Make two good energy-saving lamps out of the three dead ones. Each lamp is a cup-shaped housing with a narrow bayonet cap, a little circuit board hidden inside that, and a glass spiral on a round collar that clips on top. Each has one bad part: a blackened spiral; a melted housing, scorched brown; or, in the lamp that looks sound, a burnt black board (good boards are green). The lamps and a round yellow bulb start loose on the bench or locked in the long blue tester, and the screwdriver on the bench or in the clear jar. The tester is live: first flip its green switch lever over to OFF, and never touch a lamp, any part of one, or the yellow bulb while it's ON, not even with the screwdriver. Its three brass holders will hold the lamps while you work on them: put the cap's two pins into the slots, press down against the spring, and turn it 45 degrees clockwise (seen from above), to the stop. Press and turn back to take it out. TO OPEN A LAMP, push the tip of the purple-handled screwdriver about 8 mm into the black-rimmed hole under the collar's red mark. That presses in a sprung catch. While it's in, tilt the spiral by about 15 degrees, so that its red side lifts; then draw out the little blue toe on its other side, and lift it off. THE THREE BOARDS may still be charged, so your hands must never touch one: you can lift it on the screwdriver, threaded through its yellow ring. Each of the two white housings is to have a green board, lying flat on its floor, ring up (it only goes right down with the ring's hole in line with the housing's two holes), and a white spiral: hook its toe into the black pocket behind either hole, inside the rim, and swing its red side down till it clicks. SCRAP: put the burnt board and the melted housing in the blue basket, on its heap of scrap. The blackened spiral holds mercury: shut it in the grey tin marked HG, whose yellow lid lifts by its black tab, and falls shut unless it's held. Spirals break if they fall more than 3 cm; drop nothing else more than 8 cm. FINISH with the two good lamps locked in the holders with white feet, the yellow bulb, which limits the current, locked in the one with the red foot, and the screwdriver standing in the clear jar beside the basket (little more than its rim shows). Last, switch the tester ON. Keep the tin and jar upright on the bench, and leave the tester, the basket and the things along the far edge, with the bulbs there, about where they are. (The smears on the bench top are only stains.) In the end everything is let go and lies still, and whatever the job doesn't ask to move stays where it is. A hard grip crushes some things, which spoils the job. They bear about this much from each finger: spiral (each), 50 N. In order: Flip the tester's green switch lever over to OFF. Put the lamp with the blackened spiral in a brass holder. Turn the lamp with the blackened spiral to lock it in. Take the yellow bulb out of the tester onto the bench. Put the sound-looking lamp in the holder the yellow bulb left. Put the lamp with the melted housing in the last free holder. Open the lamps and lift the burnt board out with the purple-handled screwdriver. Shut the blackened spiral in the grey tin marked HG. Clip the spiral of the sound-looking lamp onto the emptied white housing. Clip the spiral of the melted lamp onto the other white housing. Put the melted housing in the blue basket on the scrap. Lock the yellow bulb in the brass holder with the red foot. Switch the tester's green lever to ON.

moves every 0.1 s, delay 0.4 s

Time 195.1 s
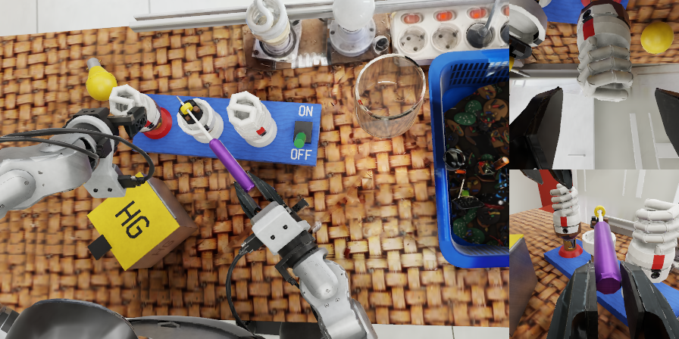C576 R461681275438506578578500563018e510678196 L418674299498583556400499498068e384618247

L499506497
L500503498
L500502499
hold
